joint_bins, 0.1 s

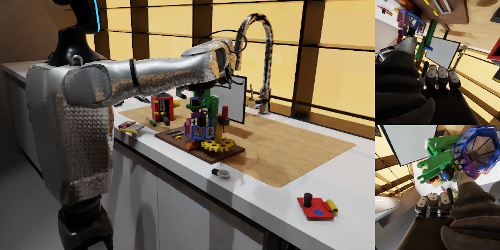R joints -93 -53 76 22 -79 -45 -56, 336 -14 161, 44 33 -83, 47 -88 -9, 35, tips -7 -71 143, -6 -121 144, 3 -82 91, 19 -84 92, 32 -91 85. L joints -3 57 -1 -1 12 -35 2, 314 145 142, 30 -83 -47, 76 -10 65, 51, tips -7 70 140, -6 135 142, 6 89 85, 19 95 84, 32 100 78. Camera -221 -670 378, 60 73 -33, 77 -64 0

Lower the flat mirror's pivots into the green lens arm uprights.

128 128 128 128 128 128 128 127 128 128 128 128 128 128 128 128 128 128 128 128 128 128 128 125 133 127 127 135 125 125 171 128 128 128 128 128 128 128 128 128 128 128 128 128 128 128
